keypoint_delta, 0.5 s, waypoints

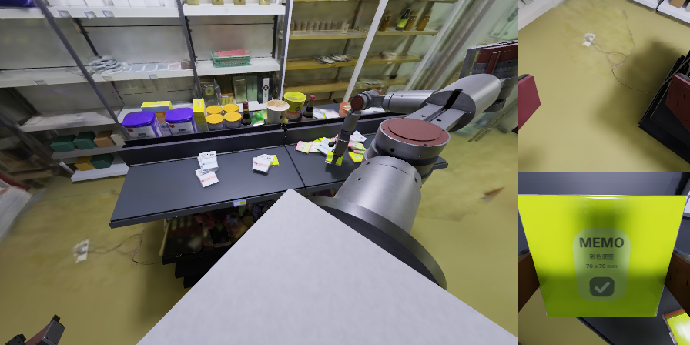R 413 628 680, 1 100 -1, 42 1 91, 76. L -707 792 -6, -58 65 48, 64 1 77, 84. Base. Head -49 49. Camera 700, 1 74 67, 100 -2 0

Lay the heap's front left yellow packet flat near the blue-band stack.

R501480501504501511494501490 L500500500500500500500500500 E501500
